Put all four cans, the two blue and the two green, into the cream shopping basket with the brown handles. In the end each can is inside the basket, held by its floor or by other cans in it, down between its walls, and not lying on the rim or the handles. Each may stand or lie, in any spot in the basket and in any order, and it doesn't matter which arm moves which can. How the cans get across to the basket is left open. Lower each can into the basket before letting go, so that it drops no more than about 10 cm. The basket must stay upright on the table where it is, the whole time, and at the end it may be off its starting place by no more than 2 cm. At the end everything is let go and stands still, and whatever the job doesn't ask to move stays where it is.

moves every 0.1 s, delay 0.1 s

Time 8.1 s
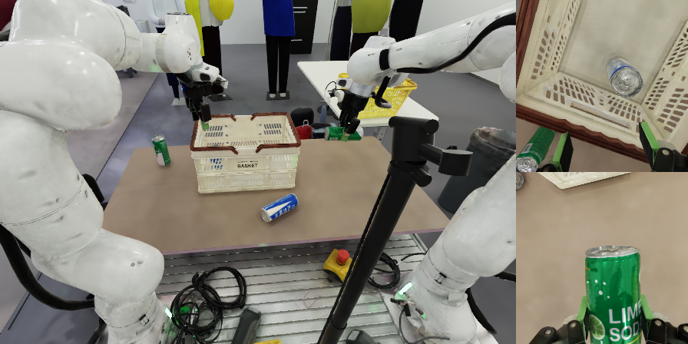C539 R574625458484598492499508600054e622532352 L439614456504600506566502425085e421533333

R445459494496490500490 L446509523503479496500
R444461496495490500490 L448520522504481496500
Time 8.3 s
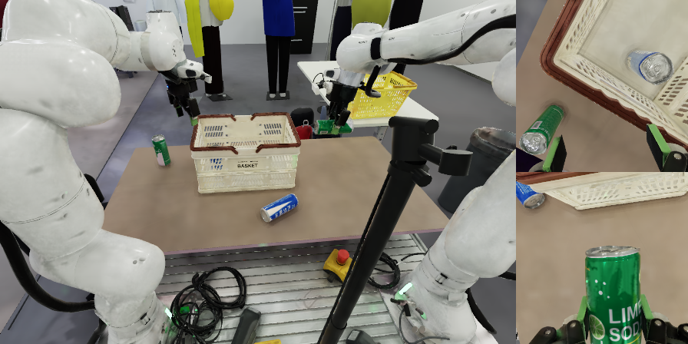C539 R562617457485598488491511599054e618533355 L427615461505599509577502436088e419534335

R442463495496490499490 L447524521503482497500
R439470494496491499490 L452527519503484497500
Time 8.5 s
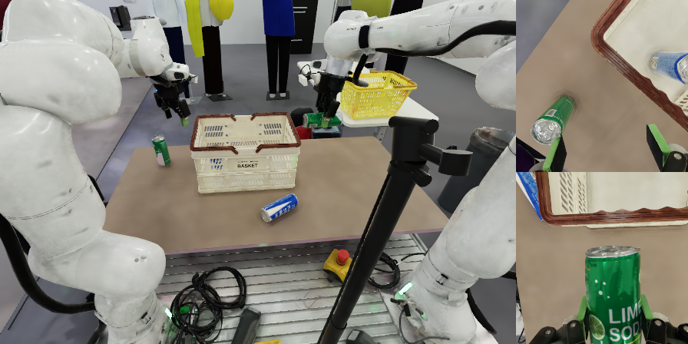C539 R550610455486598484484514598054e612534358 L416619465506599512585501447088e418535338

R436475494496491499490 L456528519502486497500
R436487494496492499490 L466524515502490498500
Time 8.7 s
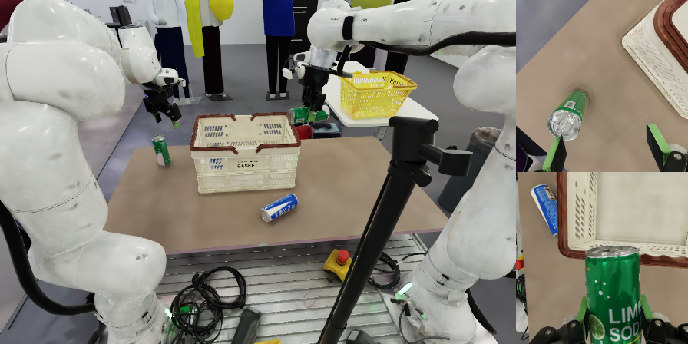C539 R536605454488597481477516596054e605537363 L407625468507599515590500457088e417536342

R434495495497492499490 L473520512501494499500
R437512495497494500490 L490509507
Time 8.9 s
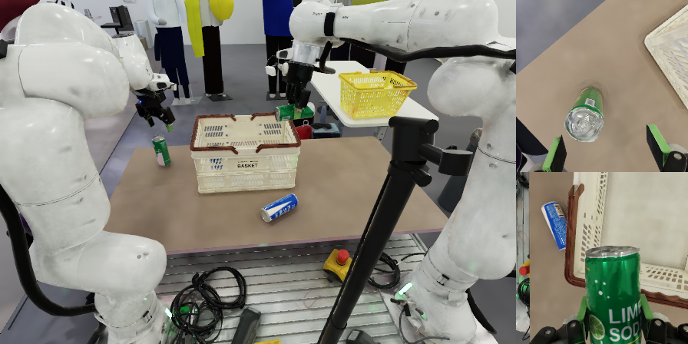C539 R522605452490597478471519594054e597542368 L401629471506599516592500461088e417537345

R443520495497495500490 L496503503
R459524497498496499490
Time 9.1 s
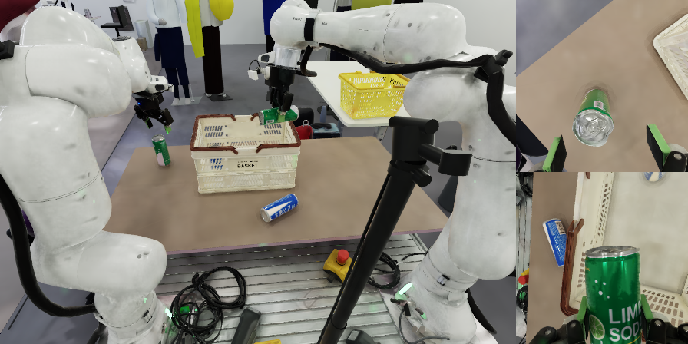C539 R510610451490596475467521592054e590547373 L399630471507598516592500462088e417537346

R469521498499497499490
R486508499
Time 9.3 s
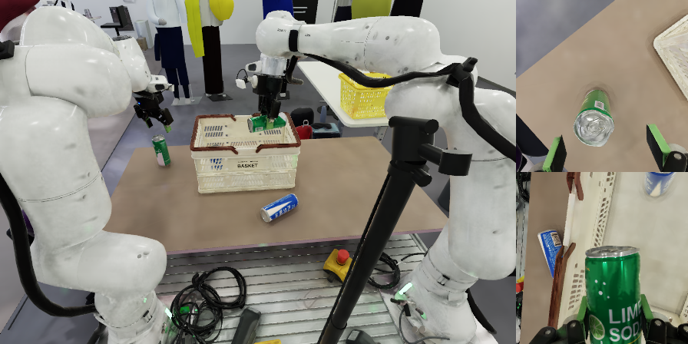C539 R503615450492596474464522591054e585551376 L399630472507598516592500462088e417537346

R497499500
R503494500
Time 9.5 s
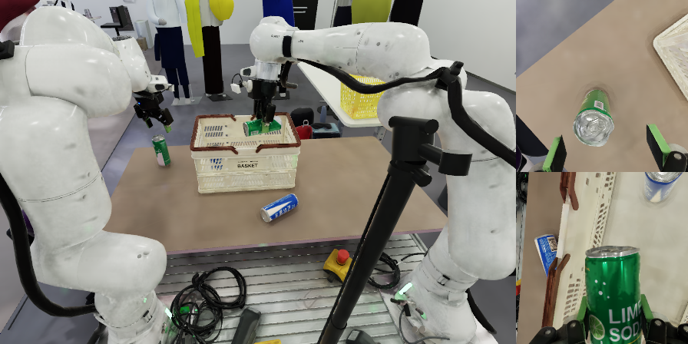C539 R502616451492596474464522591054e584553377 L400630471507598516592500461088e417537346

R502495499
R501498499
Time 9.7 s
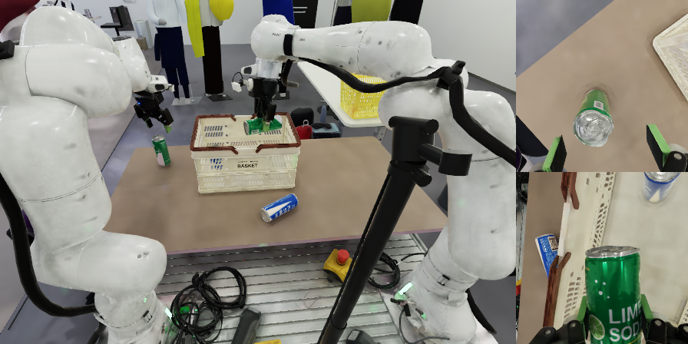C539 R502616451492596474464522591054e584552376 L400630471507598516592500461088e417537346

R500498499
R500498500
R500498500
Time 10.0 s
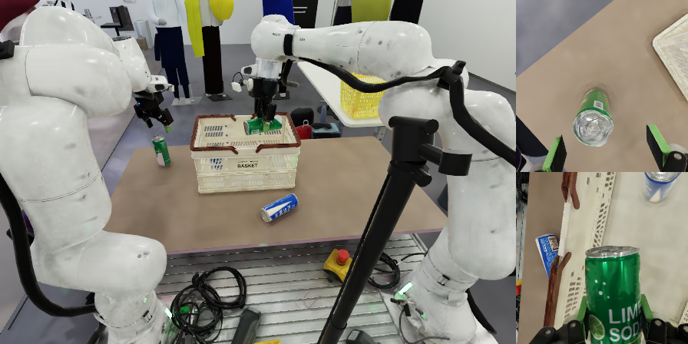C539 R502615450492596474465522591054e584552376 L400630471507598516592500461088e417537346

hold
hold
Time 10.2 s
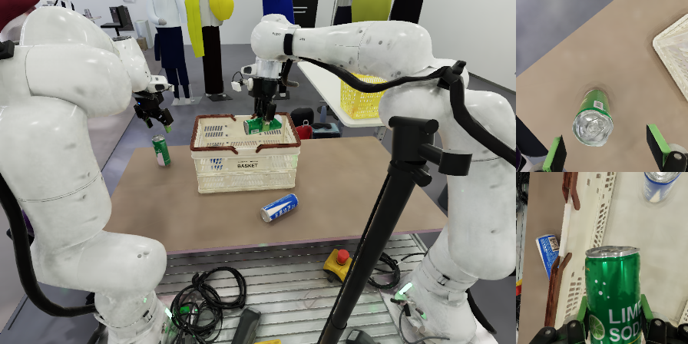C539 R502615450492596474465522591054e584552376 L400630471507598516592500461088e417537346

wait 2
R496510503502496501490 L495508500
R491520506503492502490 L490516500
R481538510505487503490 L487527501
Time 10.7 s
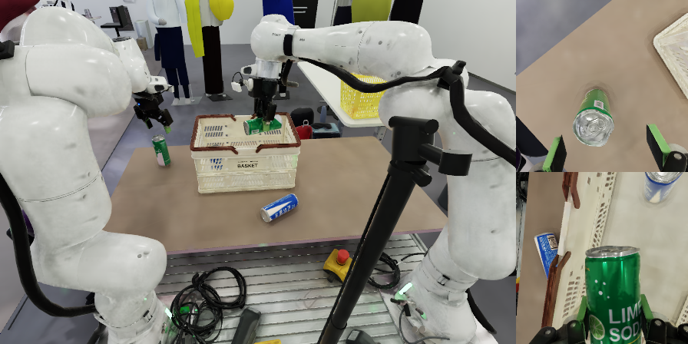C539 R501618451492597475459519589054e583553377 L398633471507599516592500461088e417538347

R476547513506483504490 L488532501
R472554516507480505490 L493530501
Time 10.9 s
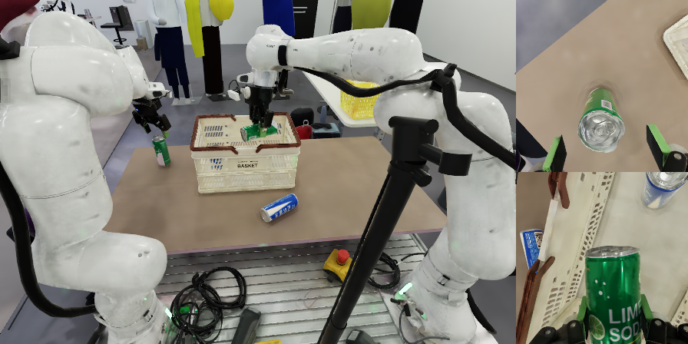C539 R496628454492597478448515584054e581556378 L395639471507599516592499461088e416539350

R472556517507478506490 L496525501
R474557516507479506490 L500516502
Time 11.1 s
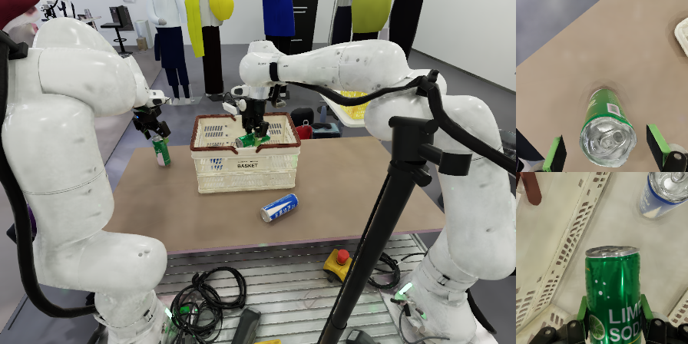C539 R490640457492598482434508575054e577561381 L394645471507599516592500461088e417539352

R477557514507480505490 L501513501
R486547509504489503490 L501507501500500500460
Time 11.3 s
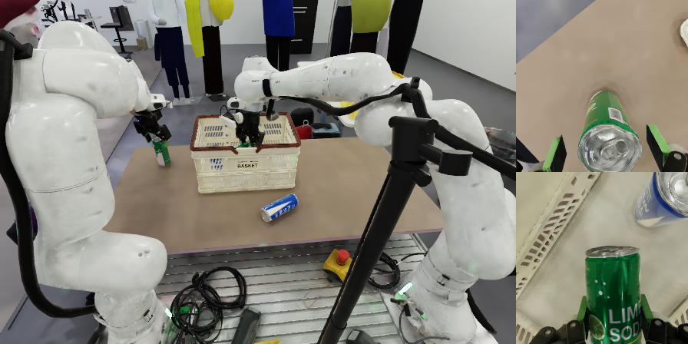C539 R486652460491599486424502565054e574566383 L394648471507599516592500461088e417540353

R492539505501497501490 L500503501500500500460
R498525503 L500500501500500500460
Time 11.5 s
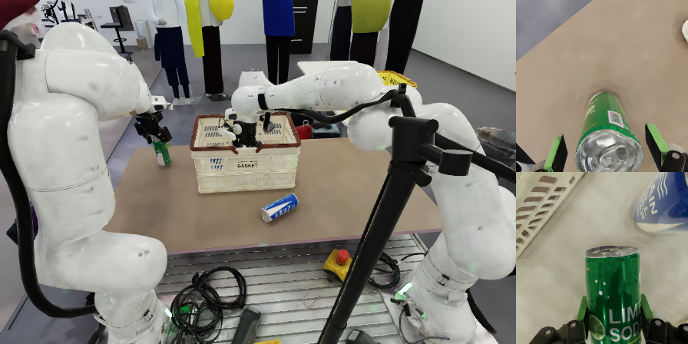C539 R484661461491599486422501563054e572570385 L395649471507599516592499461075e417540353

R497518501 L500500501500500500460
R498509500500500501519 L500500501500500500460
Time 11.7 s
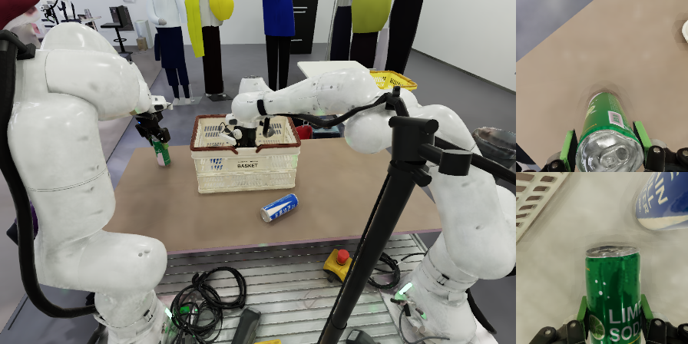C539 R484665461490599486422501563054e572572386 L395648471507598516592499462055e417540353

R499503500500500501519 L499500501500500500460
R499500500500500501519 L504485500500500500460
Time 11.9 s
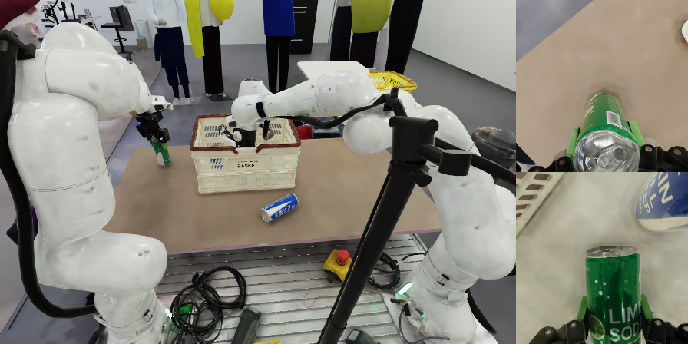C539 R484665461490599487422501563060e572572386 L395648471507598516592499461054e417540353

R499500498500500500512 L510470500500499500460
R501488496 L518448499
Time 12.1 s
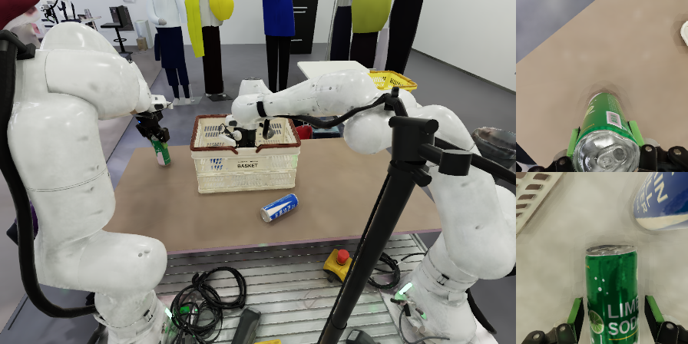C539 R483665461490599486422501563073e572572386 L396644472508598516592499462054e417539351

R503472495 L520439497500497501490
R507450492500501500500 L521436498500496501490
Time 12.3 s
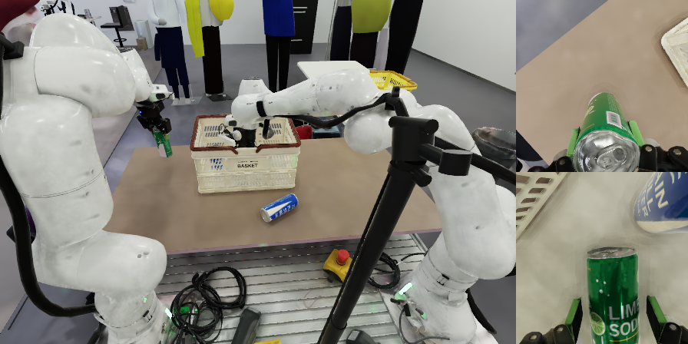C539 R483660461490599487422500563072e573569385 L401631471507598516593499463054e417537347

R509442488500502500500 L523437498500496501490
R511440485500503500500 L526437498499495500490
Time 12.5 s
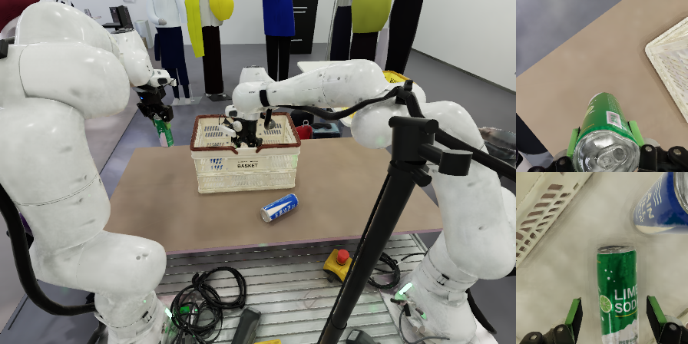C539 R485647459489598487423500564072e576564382 L406618471507598517594500466054e417536343

R512440482500504499500 L527437498499495500490
R515443477500504499500 L531440498499495501490
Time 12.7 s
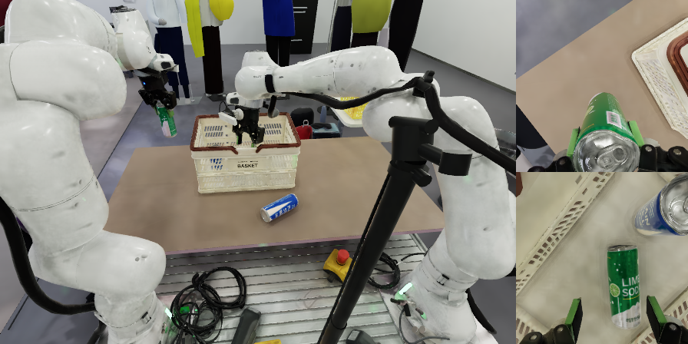C539 R487634455489598487425500566072e579557378 L412605471506598517595499469054e418535340

R517445474500504499500 L535443499500494501490
R523452466500504500500 L548457498500494501490
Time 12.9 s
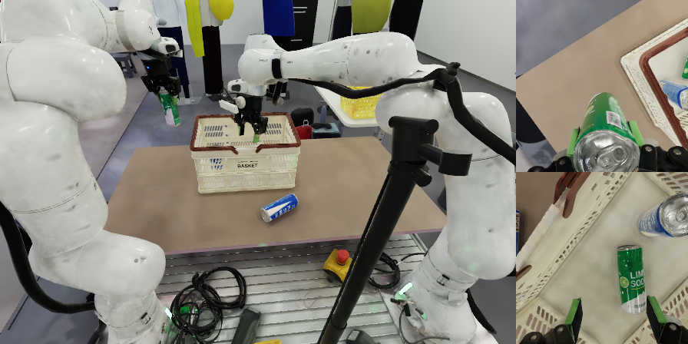C539 R490622450489599487427501568072e584551374 L419594471505598517596499473054e419535340

R527456461500505500500 L555469497500495501490
R532471453500505500516 L562491497500495501490
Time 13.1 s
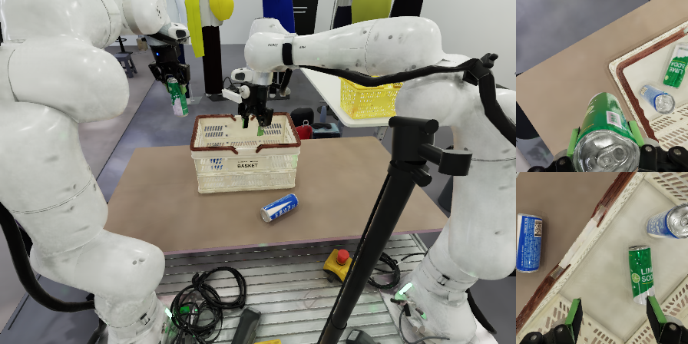C539 R496612442488598487429501571072e591544367 L431587470505598517597499476054e421535340

R534481449501505500516 L563502499500495500490
R536500447501505500513 L560514500500495500490
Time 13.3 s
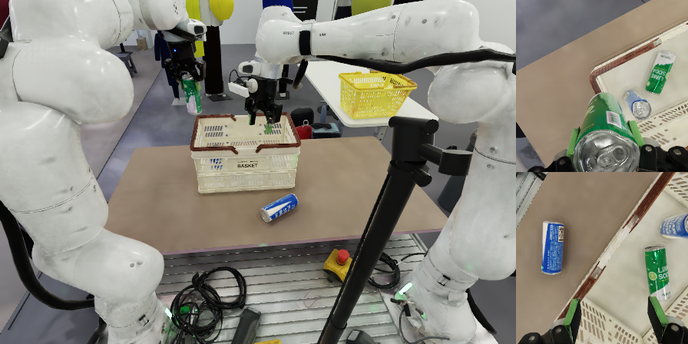C539 R503607431488598487432501573083e600538359 L444588469504599516598499479054e423535341

R536509446501505500500 L558517500501496501490
R533526451501505500500 L545515500501497501490
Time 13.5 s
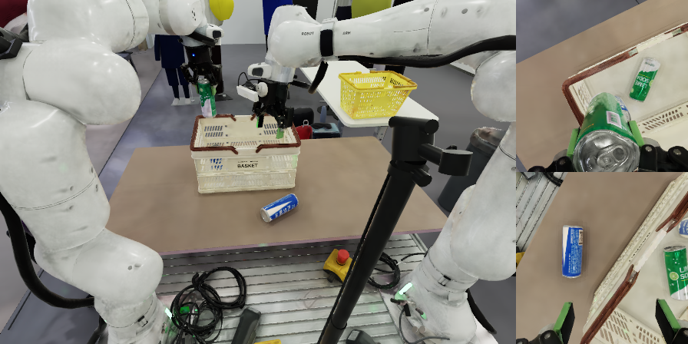C539 R510609420488598488434501575088e609533350 L457592469504599517598499482054e426536342

R530537456501504500500 L535512499
R523552466501504500500 L513505501
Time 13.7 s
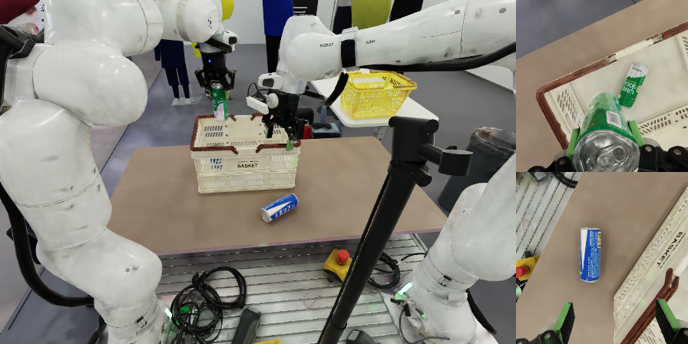C539 R516616411488599488437501577088e617531344 L465595469503599517599499483054e428536343

R517557474501504501500 L503499501
R509560485501504501500 L497497501
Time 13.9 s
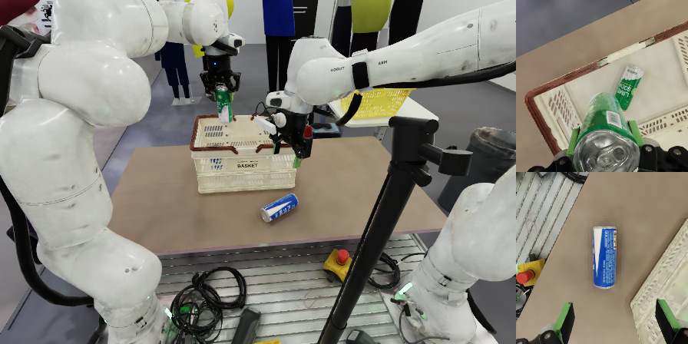C539 R520627405488599489439501579088e620531341 L466596469503599517599499483054e428537344

R506560490500503501500 L499497500
R501549496500502501500 L500498499
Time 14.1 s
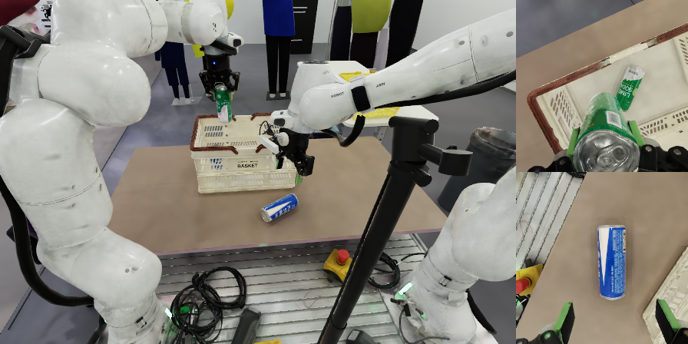C539 R522640402487599489441501581088e619531342 L466595469503599517599499483054e428537344

R498540499 L500498499
R498518501 L499498499
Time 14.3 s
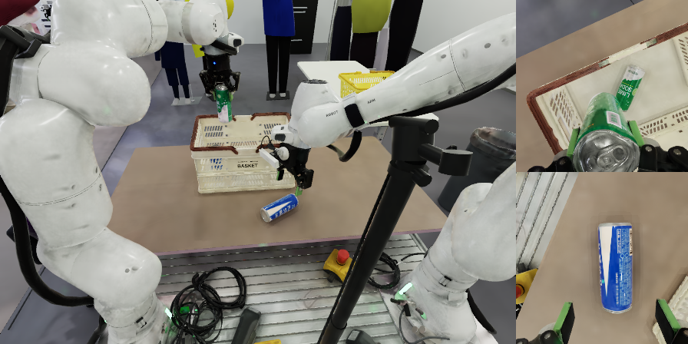C539 R522648402487599490441501581088e617531343 L466595469503598517599500483054e428537343

R499505500
R499497500
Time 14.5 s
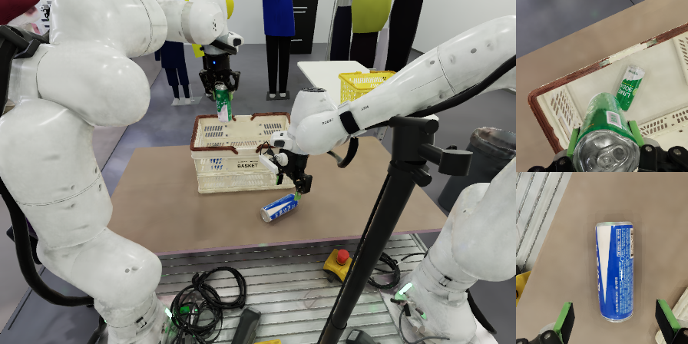C539 R522650402486599490441500581088e615531344 L466595469503598517599500483054e428537343

hold
hold
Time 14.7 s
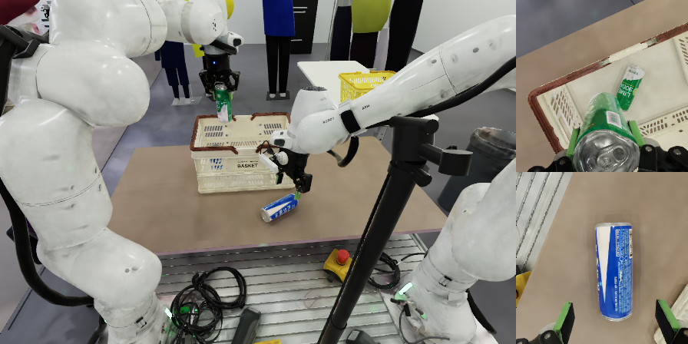C539 R522649402486599490441500581088e616531344 L466595469503598517599500483054e428537343

hold
R496509498500501500500 L500510500
R492517497 L500521500
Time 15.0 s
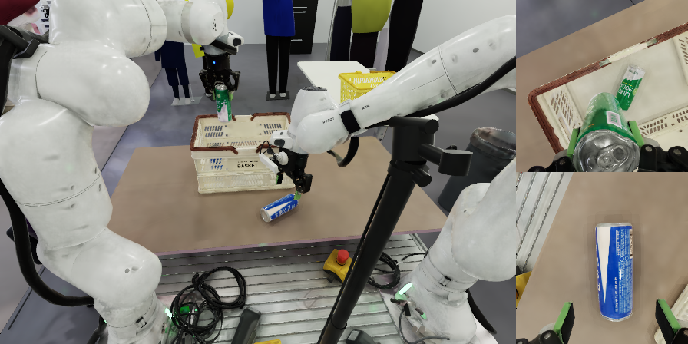C539 R522650402486598489442501581088e615532344 L466596469503598517599500484054e428536343

R488529496500502500500 L500539500
R487533495 L500548499
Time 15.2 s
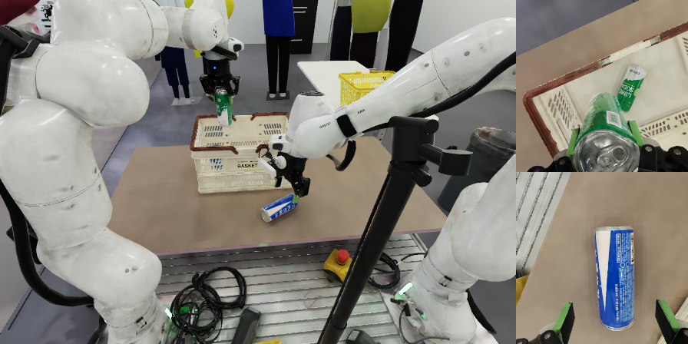C539 R520656401486599489442501582088e611532346 L466603469503599517599500483054e428536343

R490530496 L500557498
R491524496 L499561499
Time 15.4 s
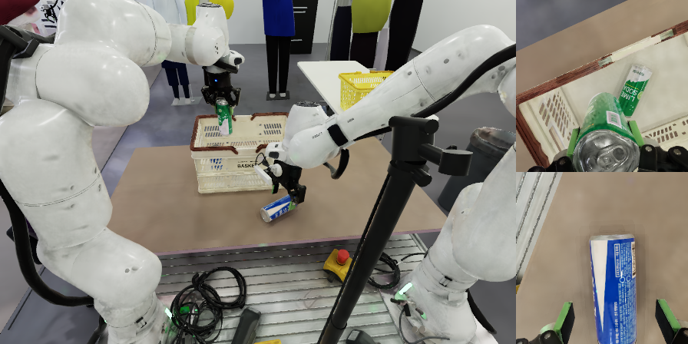C539 R517663400487599489443501582088e607533349 L466615468503599517599500483054e428537343

R494515498 L499560501
R496512498 L500558502
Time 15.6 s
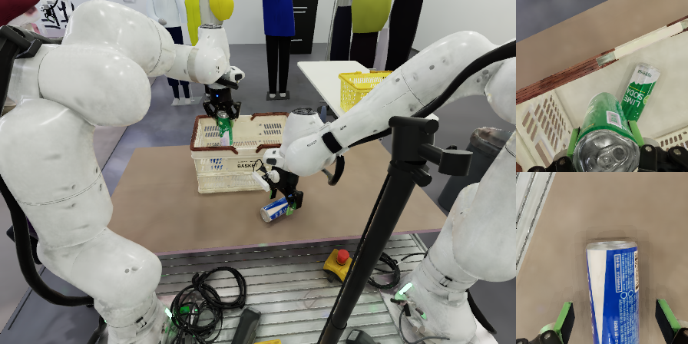C539 R516666399486599489443501582088e605534350 L465628468503599517599500483054e429537345

R497507499500500500460 L501545501
R499504500500500500460 L500535501
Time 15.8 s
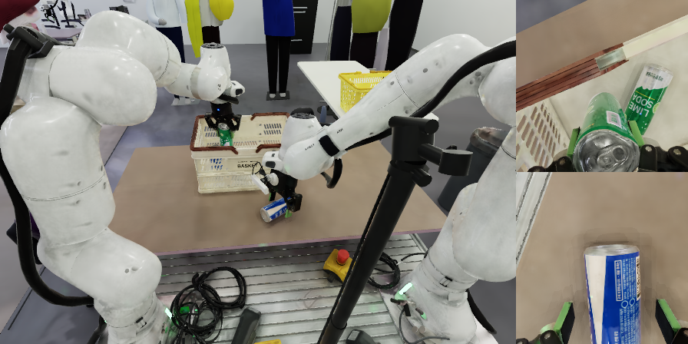C539 R516668399487599489443501582085e603535351 L465638468503599517599500483054e430538347

R499500500501500500460 L500522501
R499500500501500500460 L500517501
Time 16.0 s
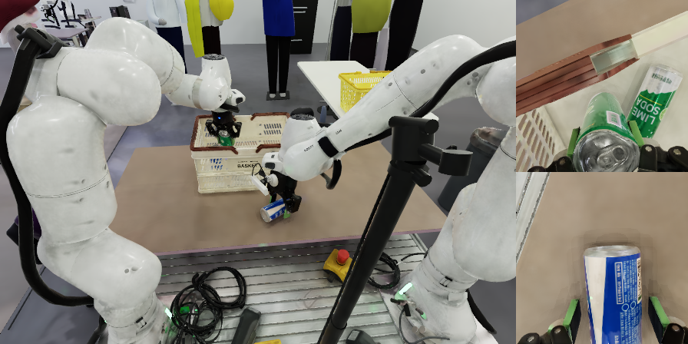C539 R516668399486599490443501582066e603535351 L465643468503598517599500484054e431539349

R500500500500500500460 L501509501500501500519
R500500500500501500460 L500503502500500500519
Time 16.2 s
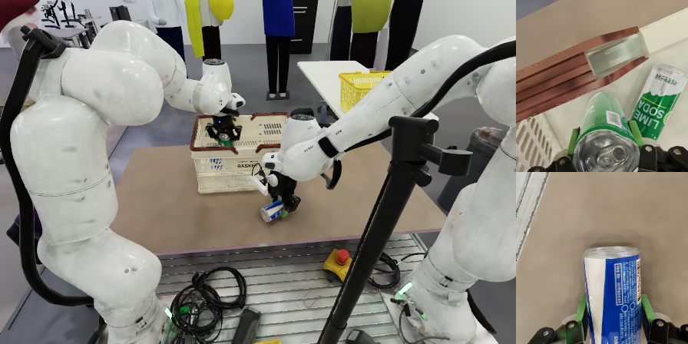C539 R516668399486599490443501582054e603535351 L465646467503598517599500483054e431539350

R500485502500501500460 L500500502500500500519
R499471503500500500460 L500501501500500500512
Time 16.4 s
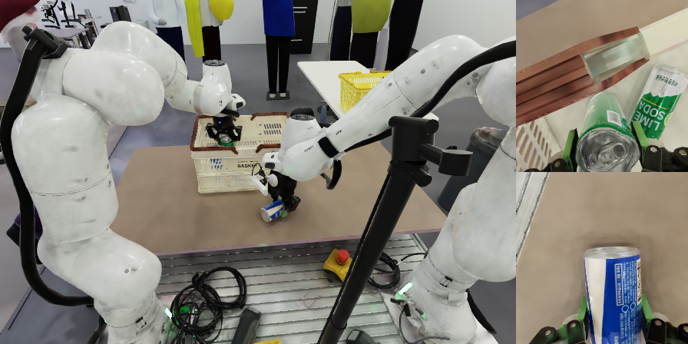C539 R516668399486599490444501583054e604534351 L465645468503598518599500483070e431539350

R499449506499501499460 L498489500
R500441507498503498490 L497476502
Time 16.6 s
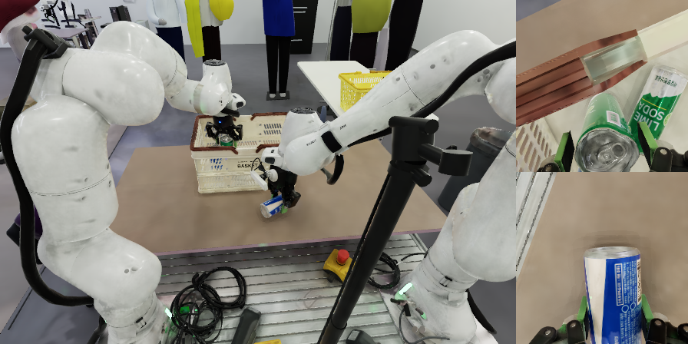C539 R515658400486598489444501583054e608533348 L465644468503598518599500483073e431539349

R499437510497504498490 L494457503499498500500
R498437510496504498490 L493450504499497500500
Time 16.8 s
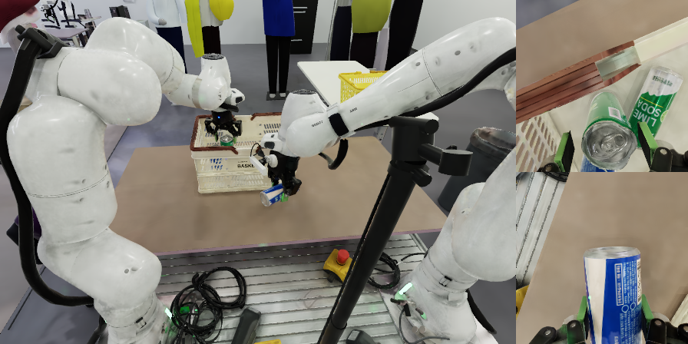C539 R515645402487598488446503584054e612532346 L464636469503598518599500484073e430538347

R498437513496505498490 L488446509499495500516
R497437514496505497490 L485445512499494500516
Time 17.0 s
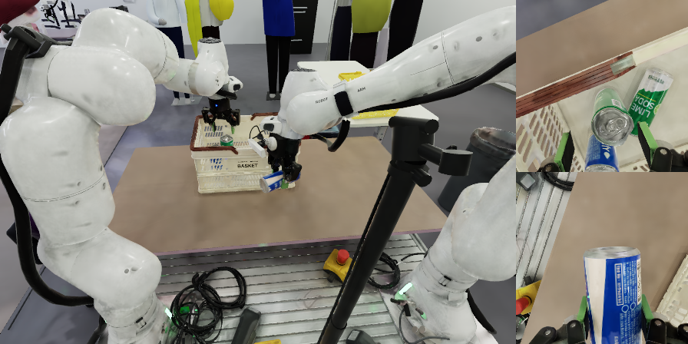C539 R515632404488598485450506586054e614532345 L462624470503598518599500487075e428537346

R496439518496505497490 L477454519499495500514
R495440522496505497490 L472464523499496500500
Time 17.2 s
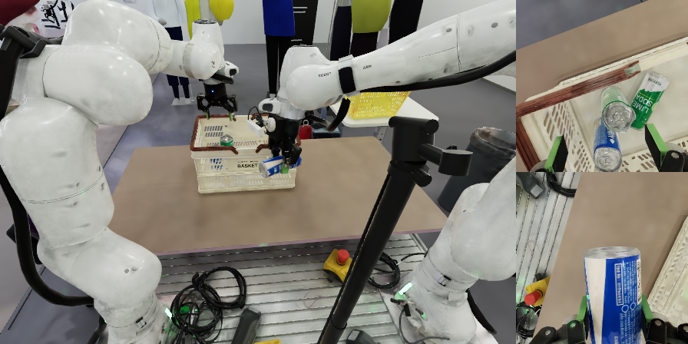C539 R514619407489598483453510588054e614532345 L458613473502598518600500492088e428538346

R492453537496505497490 L473483524499497500500
R490464547495505497490 L478493522
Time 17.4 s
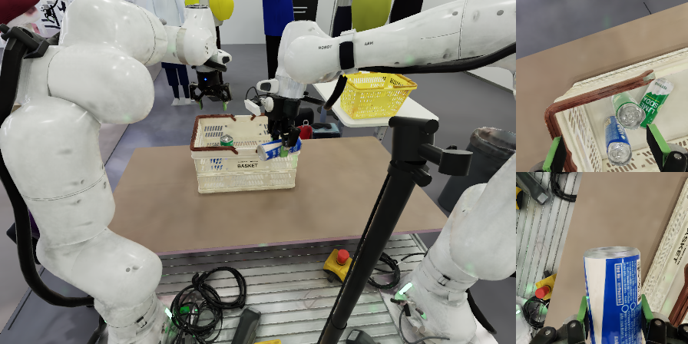C539 R513608414489598481457512589054e611533349 L451608479501598518600500494088e428539349

R486488558495505497490 L491500511
R485503560495504498490 L497501504
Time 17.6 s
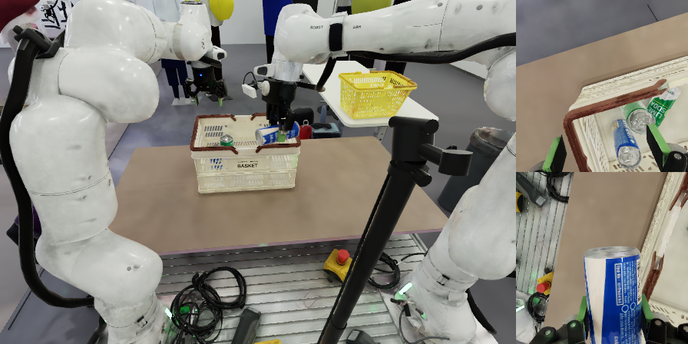C539 R511605426491597478461516590054e604536357 L448608482501598518600500494088e428540351

R486515556497503498490 L502500499
R487517552497503499490
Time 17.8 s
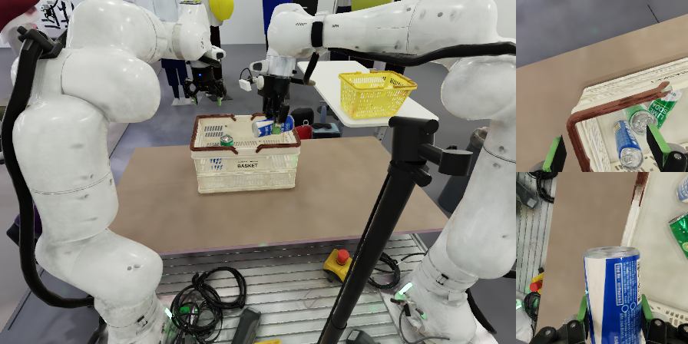C539 R508610438491597476463519591054e596541366 L449608482501598518600500494088e428540352

R489514539
R492512530498501500490
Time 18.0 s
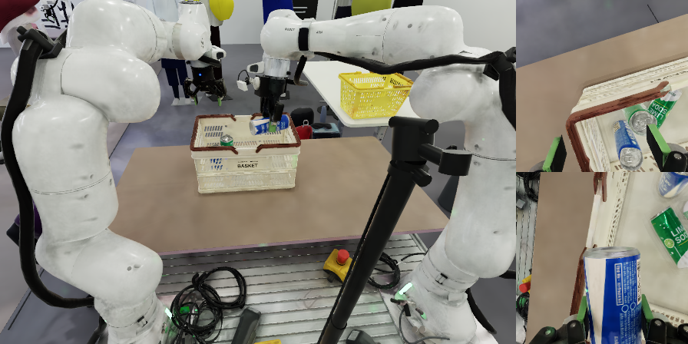C539 R506614447491596475465521591054e591546373 L449608481501598517600500494088e428540351

R496505514
R498498504
